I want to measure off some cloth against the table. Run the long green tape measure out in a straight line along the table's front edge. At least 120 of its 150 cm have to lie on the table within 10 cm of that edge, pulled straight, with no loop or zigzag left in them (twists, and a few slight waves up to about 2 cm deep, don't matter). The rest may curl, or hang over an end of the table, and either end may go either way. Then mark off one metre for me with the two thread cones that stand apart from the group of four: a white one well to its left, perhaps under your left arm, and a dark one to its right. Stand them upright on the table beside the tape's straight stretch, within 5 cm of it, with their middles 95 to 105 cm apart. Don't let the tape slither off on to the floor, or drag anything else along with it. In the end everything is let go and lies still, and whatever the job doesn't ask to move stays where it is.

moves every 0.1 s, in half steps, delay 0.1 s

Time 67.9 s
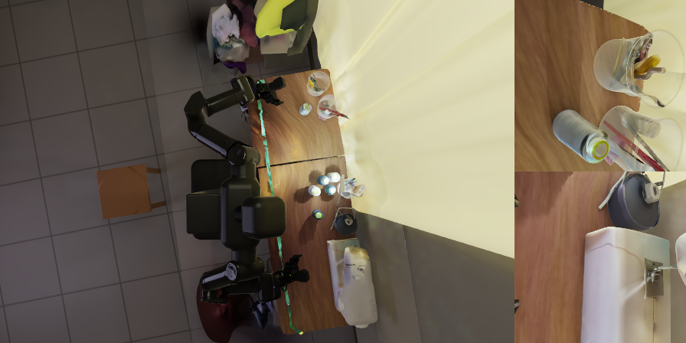C588 R563967145563574523525508404075e447912129 L535966361562578505523489403075e434889319

R508490548496488498500 L516494488504508500500
R508488548496488498500 L516494488506508500500
R511490560494486498500 L518492484508512502500
R513486580496482498500 L526488478508516502500
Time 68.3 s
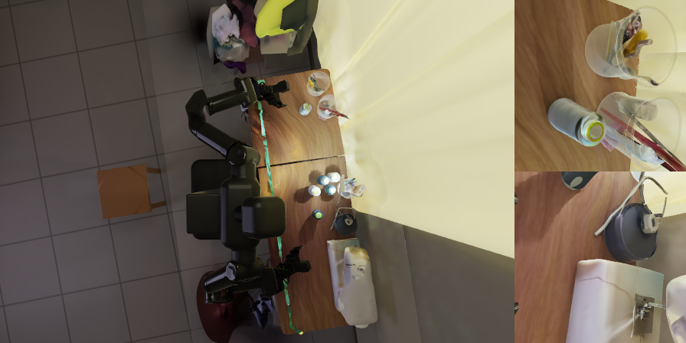C588 R564966157562574526534505406078e450913127 L539965358562578504516492402078e435888321

R510488548498488498500 L516494488504510500500
R510490546498490496506 L516496488504508500506
R511492560496488498506 L520494484506510500506
R513490580496486498505 L528492478506512500500
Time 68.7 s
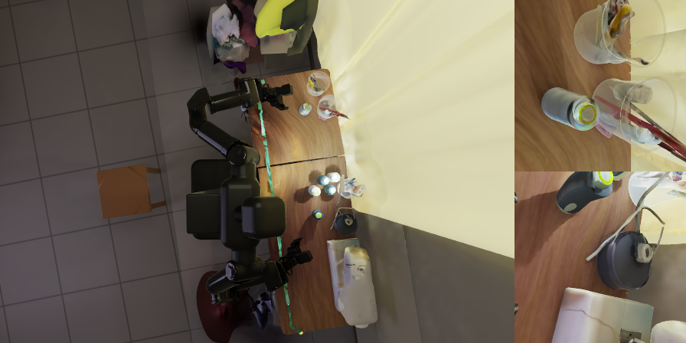C588 R565965168559575529542503409081e456916126 L542963355562578502508496400081e437887323

R517490578496488496500 L530496480504510502500
R517494578498492496500 L534498482504508502500
R515496572500494498500 L536498482504508500500e520516510
R510496550 L524500486e512516502
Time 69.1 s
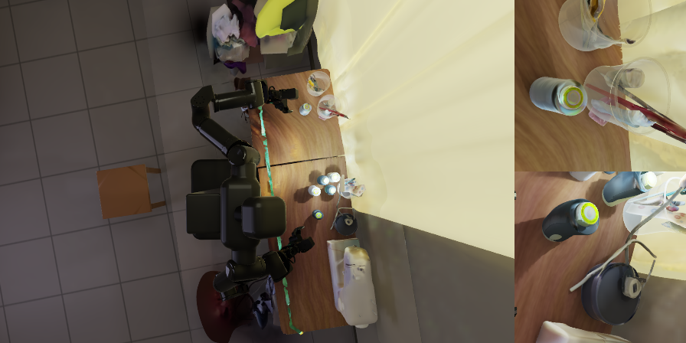C588 R567964182558575531548499412084e464921129 L548963351561579501502499400083e440887326

R512498538 L522502490
R512502536 L520502494
R508502536 L520502494
R508500530 L516504496
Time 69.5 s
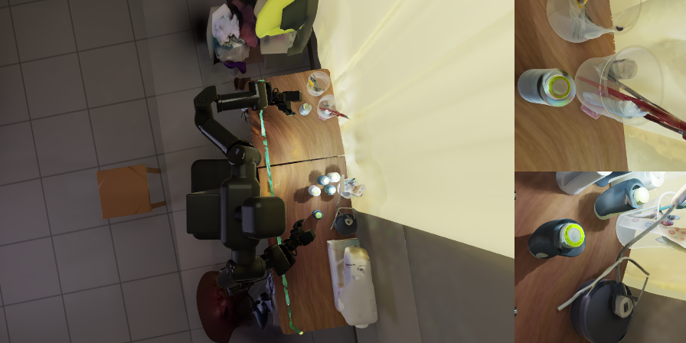C588 R569964190558575532549500413084e468925134 L552963349562579500500500400083e443890327

R506500524 L512504496
R506500518 L510504498
R506500514 L508502500
R506500512 L506502500
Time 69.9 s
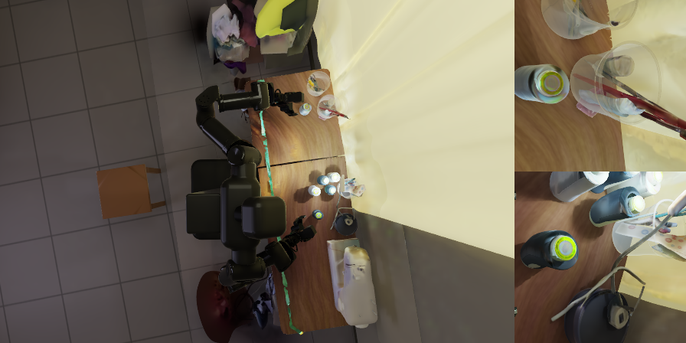C588 R570965195558575532549500413084e470926137 L555963348562579500500499400083e444891327

R504500512 L506502500
R504500510 L506502500
R504500510e512502498 L506502500
R504500508e512500494 L504502500
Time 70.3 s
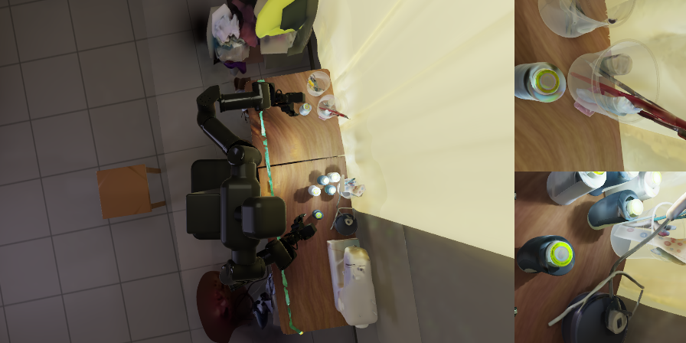C588 R570965197558575532549500413084e471927138 L556964347562579500500499400083e445892328

R504498504
R504498500
hold
hold
